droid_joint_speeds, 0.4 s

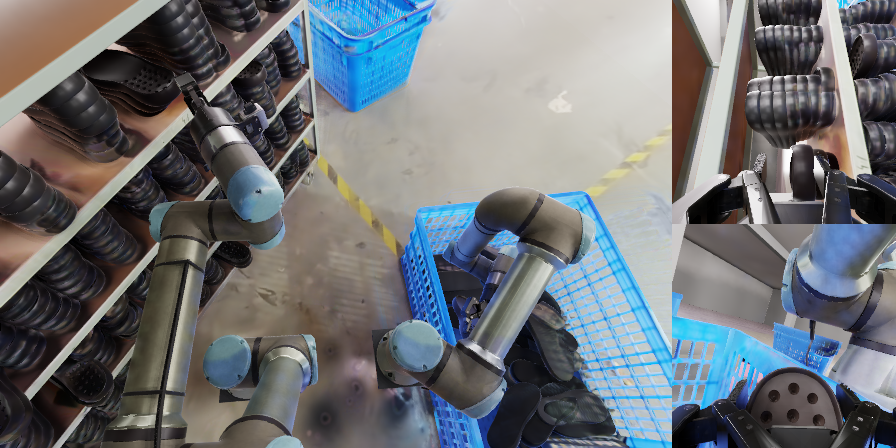R joints -129 -159 -108 87 -86 165, 21 -436 416, -81 58 1, 56 78 26, 85. L joints -92 -63 -120 -2 120 -94, 434 205 996, 88 47 -8, -5 -8 -100, 50. Camera -117 -40 1452, 47 -2 -88, -8 -100 -2

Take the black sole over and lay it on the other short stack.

[0.10, 0.79, -0.23, -0.54, -0.78, -0.15, 0.15, 0.00, 0.00, 0.00, 0.00, 0.00, 0.00, 0.43]
